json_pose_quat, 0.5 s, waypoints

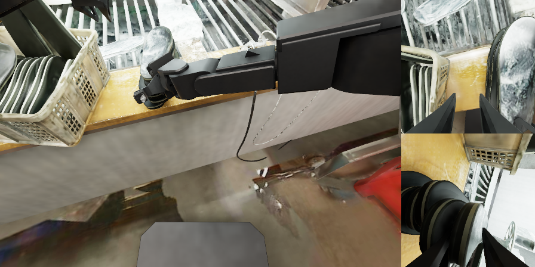R 642 152 126, 68 58 -44, 27 36 90, 37. L 734 285 234, 33 4 -94, 6 -100 -2, 31. Base. Camera 217 23 483, 52 -1 -85, 0 -100 1
{"right": {"position": [0.642, 0.152, 0.126], "rotation": [0.246, 0.316, 0.786, 0.470], "gripper": 0.037}, "left": {"position": [0.734, 0.285, 0.234], "rotation": [0.017, -0.985, -0.027, -0.169], "gripper": 0.031}, "base": [0.000, 0.000, 0.000]}

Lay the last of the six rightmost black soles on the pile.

{"right": {"position": [0.641, 0.152, 0.136], "rotation": [0.200, 0.379, 0.812, 0.397], "gripper": 0.052}, "left": {"position": [0.735, 0.283, 0.234], "rotation": [0.015, -0.985, -0.026, -0.169], "gripper": 0.030}, "base": [0.000, 0.000, 0.001]}
